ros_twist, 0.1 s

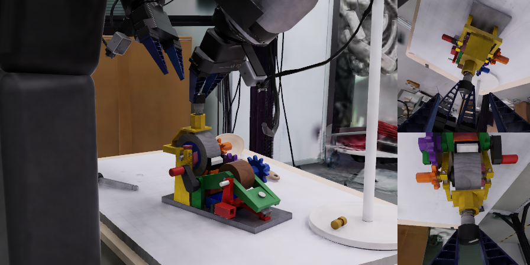R 273 78 217, -13 45 -88, -96 -29 0, 26. L 246 137 261, 8 -53 -84, 80 54 -26, 65. Camera -261 -909 385, 47 86 -21, 88 -48 0

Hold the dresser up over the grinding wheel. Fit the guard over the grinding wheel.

right_twist: {linear: {x: 0.006, y: -0.004, z: 0.009}, angular: {x: 0.00, y: 0.00, z: 0.00}}
right_gripper: {position: 0.000}
left_twist: {linear: {x: 0.000, y: 0.000, z: 0.000}, angular: {x: 0.00, y: 0.00, z: 0.00}}
left_gripper: {position: 0.066}
